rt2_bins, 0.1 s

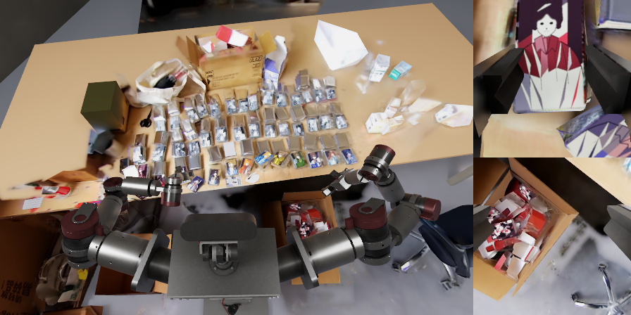R 321 -458 145, 31 3 -95, 62 -76 18, 83. L 437 256 24, 48 12 -87, 25 -97 0, 44. Camera -142 -46 1216, 50 1 -87, -1 -100 -2

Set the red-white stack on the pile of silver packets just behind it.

0 128 128 128 128 128 128 0 133 130 133 129 129 125 255
